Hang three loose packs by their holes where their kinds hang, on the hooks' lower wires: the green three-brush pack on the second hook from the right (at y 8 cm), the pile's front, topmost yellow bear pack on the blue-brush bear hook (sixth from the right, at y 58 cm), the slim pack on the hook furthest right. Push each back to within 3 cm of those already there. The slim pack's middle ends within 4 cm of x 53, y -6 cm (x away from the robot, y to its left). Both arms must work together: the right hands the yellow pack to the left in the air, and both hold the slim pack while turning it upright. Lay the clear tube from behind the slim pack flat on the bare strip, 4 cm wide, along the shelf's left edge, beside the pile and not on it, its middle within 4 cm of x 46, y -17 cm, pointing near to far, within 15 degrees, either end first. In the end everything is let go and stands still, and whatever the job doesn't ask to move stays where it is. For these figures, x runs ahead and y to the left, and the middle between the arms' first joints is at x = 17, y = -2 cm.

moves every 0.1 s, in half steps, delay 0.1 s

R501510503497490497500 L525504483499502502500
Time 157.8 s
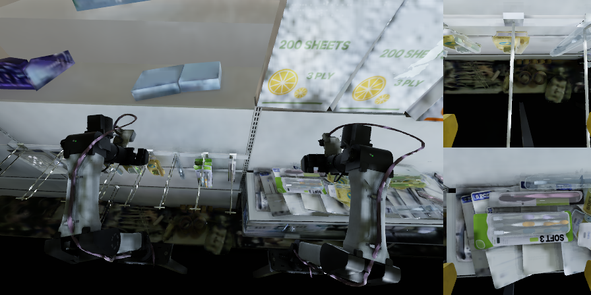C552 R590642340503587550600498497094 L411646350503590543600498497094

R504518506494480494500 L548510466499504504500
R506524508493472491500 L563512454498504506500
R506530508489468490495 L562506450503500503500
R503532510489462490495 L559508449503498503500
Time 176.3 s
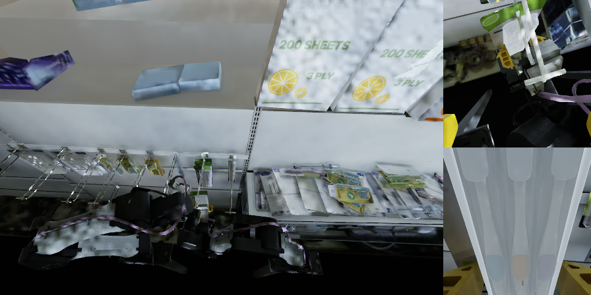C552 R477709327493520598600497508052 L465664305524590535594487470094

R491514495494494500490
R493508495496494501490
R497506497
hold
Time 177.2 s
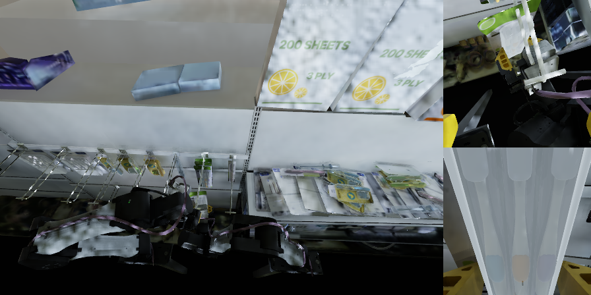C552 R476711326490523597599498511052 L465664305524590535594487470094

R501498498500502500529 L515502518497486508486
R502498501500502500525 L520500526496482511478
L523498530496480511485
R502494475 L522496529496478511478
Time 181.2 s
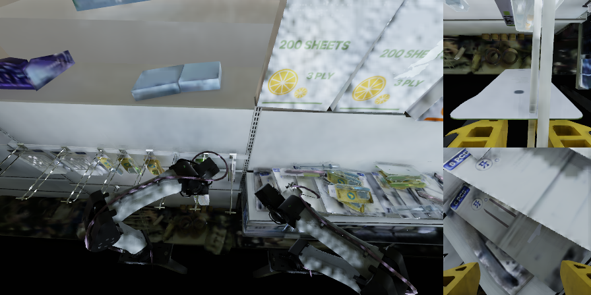C552 R562687327531575559569525432059 L473683336499595531600501498020

R567476522481516506500 L514496545501506498500
R569478520480514508495 L512496543501506498500
R569478520482514509495 L513496541501506498500
R570476518483512511500 L512496538501506498500
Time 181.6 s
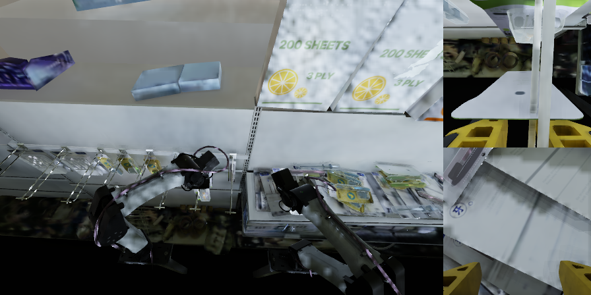C552 R575684331537580546557520420057 L474683342499595531600501498020

R542482513488504509500 L511494527501506498500
R542484513490504509500 L511496523
R551484512490506511500 L511496523
R571478517492514512500 L511496529
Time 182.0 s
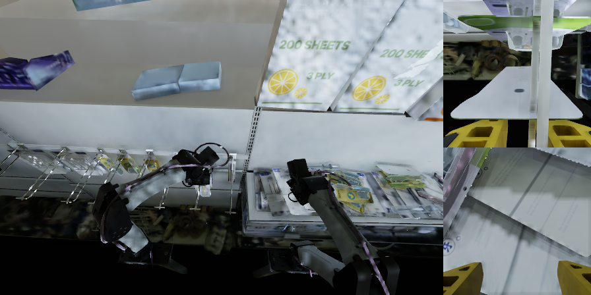C552 R587681334539585535546516412054 L474683347500595531600501497020

R548480513495508509500 L510496525
R545482512496504511495 L512496521
R554482511496506511495 L510496519
R573478515495512513500 L511496523
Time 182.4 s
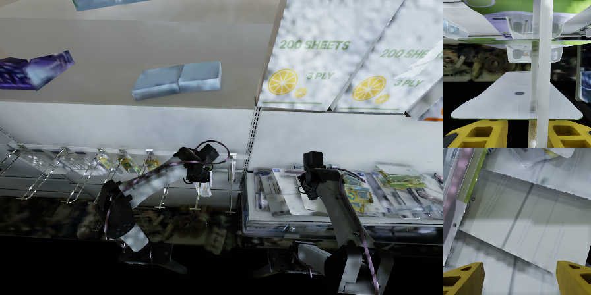C552 R596680336538588529537514408052 L474683350500595531600501497020

R551482512499506510500 L510496520
R547484512498504512500 L510496519
R552484508500506513500 L510496519
R574482513499512515500 L509496522
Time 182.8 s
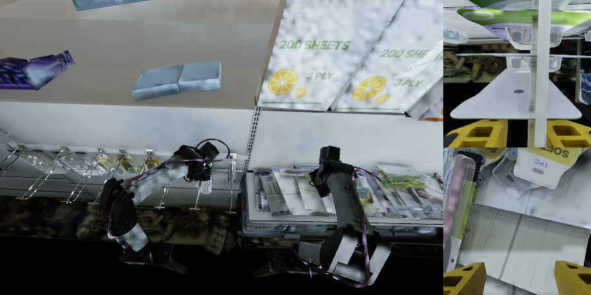C552 R608678338536591522526513404050 L475683352500595531600501497020

R552486510500506511500 L509496518
R547490510500504511495 L508498513
R552490508502506513495 L510496508
R574486512503512516500 L510496508
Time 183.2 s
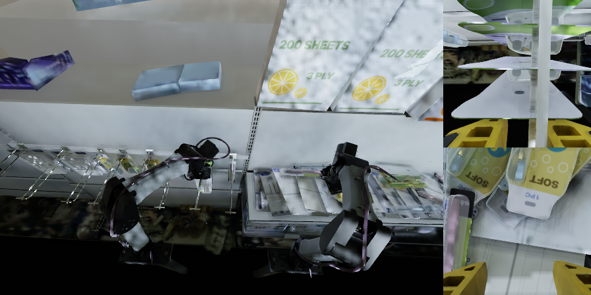C552 R619677339533593518517513402047 L475683354500595531600501497020

R557490507502508511500 L510496508
R550494509502506513500 L508496507
R552496510504508514500 L507498505
R566496517504510514500 L503498503
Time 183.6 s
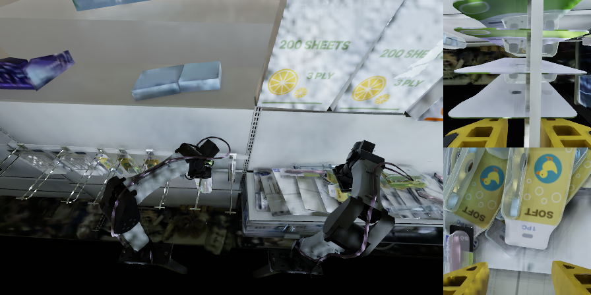C552 R631677341530594515507513401046 L475683354500595531600501496020

R556498509504510512500
R539502510502506513500
R528500510504504512500
R530500511504504512500
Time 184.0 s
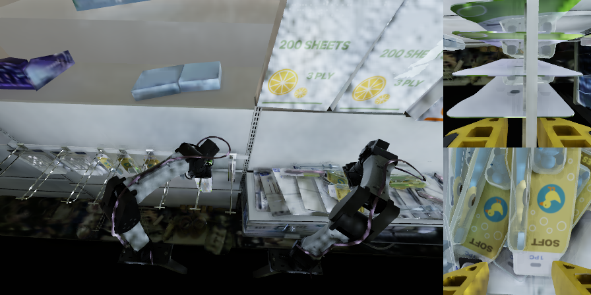C552 R640678342527595513499514401046 L476683355501595531600500495020

R527502507503504510500
R521500505503504510500
R515498505504502508500
R513496505504502508500
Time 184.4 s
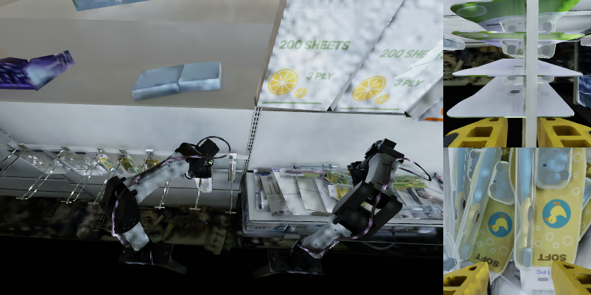C552 R646679344523596513495514401046 L476683355501595531600500495020

R511496504504502508500
R513498505504502508500
R511498504504504508500
R508498503502502505500
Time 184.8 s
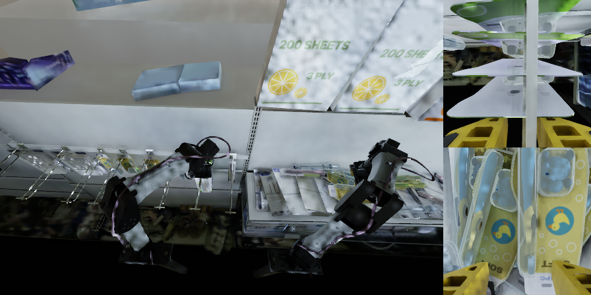C552 R649679345522597513493515401046 L476683355501595531600500495020

R502496501
R498494499
R497492501
R497492501
R499492502
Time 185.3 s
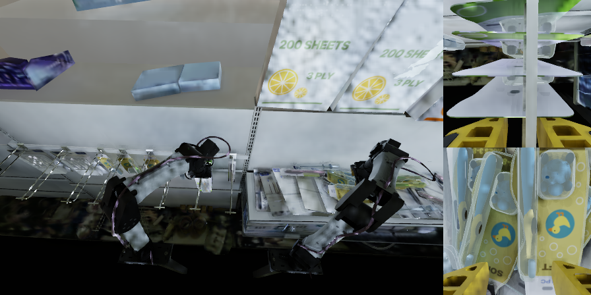C552 R650680345521597512492514401046 L476683355501595531600500495020

R499494502
hold
hold
hold
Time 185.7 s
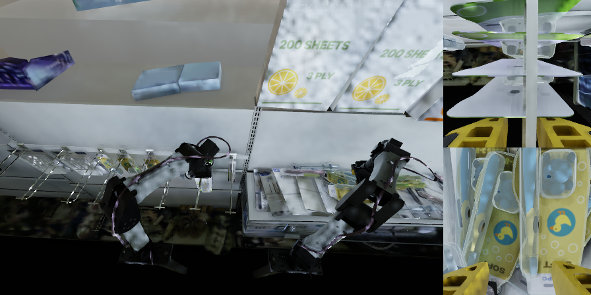C552 R650679345520597513492515402046 L476683355501595531600500495020

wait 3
R504518499 L498496476504500499500
R507534498499500497500 L498490451509500499500
R508552496495500496500 L494476432513500500500
R508560496495500496500 L491458423517498500500
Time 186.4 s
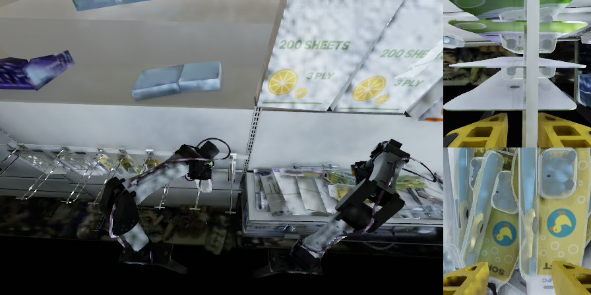C552 R650681345519597513492515401046 L476683352501595531600500495020

R511552498496500492500 L487436436524496498500
R513544500497500490500 L478434443525492502500
R513534500496500492500 L474450459520492505500
R511526500498500493500 L474458465517492506500
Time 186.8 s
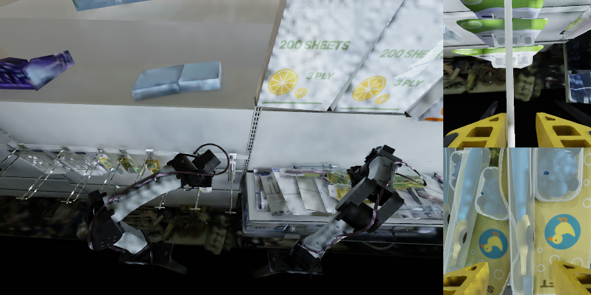C552 R650689344519597512491514401046 L478674342505591542600497493020

R509524499498500493500 L474464472514492507500
R503524497 L478462473513494505500
R504520495 L478460477514496503500
R503516497 L479460482514496503500
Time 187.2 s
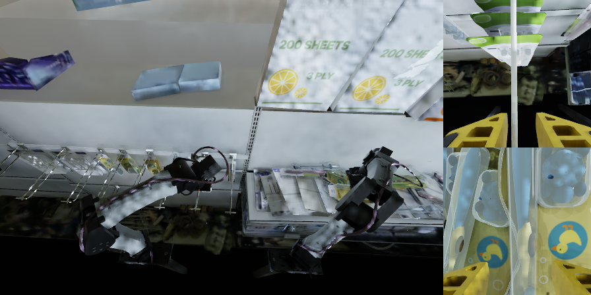C552 R651691345520597512491514401046 L477670338503588546600500494020

R502516494 L480464484512496502500
R502520494 L483472488510496501500
R500524494 L484480492508496503500
R500526494 L486484493506496502500
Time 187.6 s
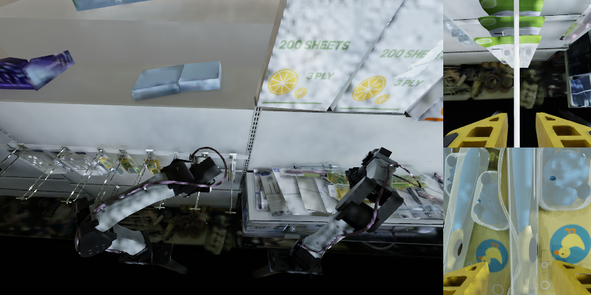C552 R651693345521597513491515401046 L476667337503587550600500495020

R500526494 L485484495506498502500
R502520494 L487486495
R503514497 L487486493
R501512496 L489488494
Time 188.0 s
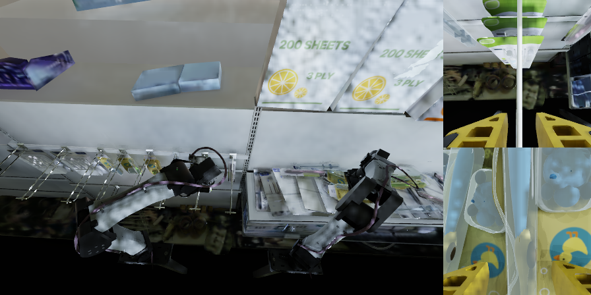C552 R651695345521597513491515401046 L476666337502586550600500495020

R500512494 L491492497
R500512494 L494498500
R500512494
R500510494
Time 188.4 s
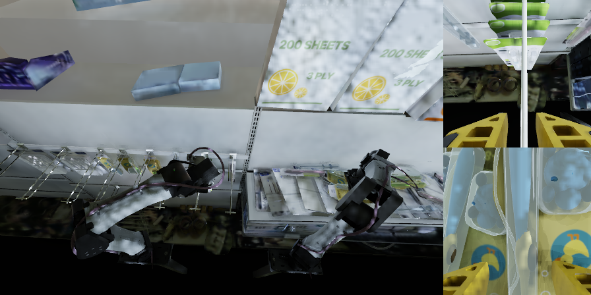C552 R651695345522597513491515401046 L474664336502585552600501495020

R499506497
hold
hold
hold
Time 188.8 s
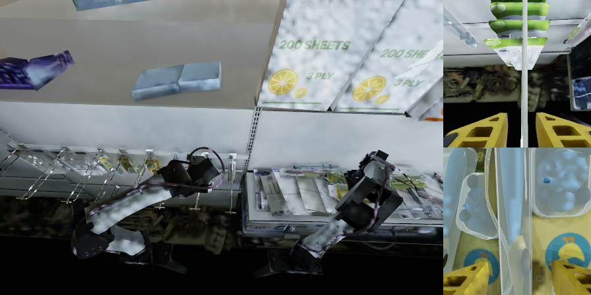C552 R651696344523597511491513401046 L474664336502585552600501496020

hold
hold
R500500500499500502460
R500500500499500502460
R500500500499500502474
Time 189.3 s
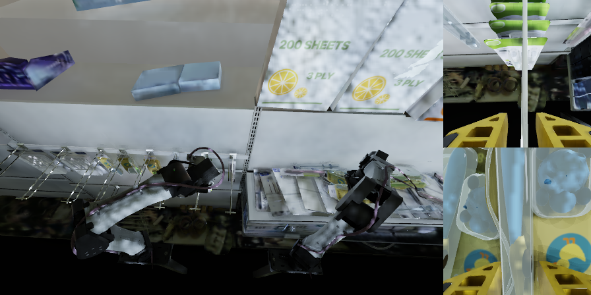C552 R651696344523597511491513401021 L474664336502585552600501496020

R497498501499500502483
R499498502500500500483
R499498502500500500483
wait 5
R501474498 L507494498500498483506
R501450496 L511490498501496466506
